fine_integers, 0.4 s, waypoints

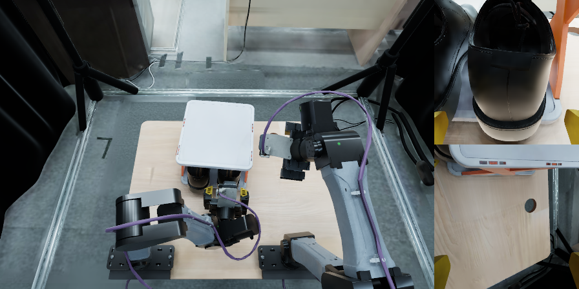R 238 -190 266, 44 14 -89, 89 -12 43, 93. L 203 -34 64, 94 -7 -34, -7 -100 2, 90. Camera -110 5 892, 51 -1 -86, 0 -100 1
23827,-19030,26642,21169,19333,6405,9267,20303,-3350,6411,25305,-657,17651,8950

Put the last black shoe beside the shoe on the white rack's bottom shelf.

23819,-19028,26625,21171,19340,6399,9300,15243,-2479,8261,25684,-325,16682,9272
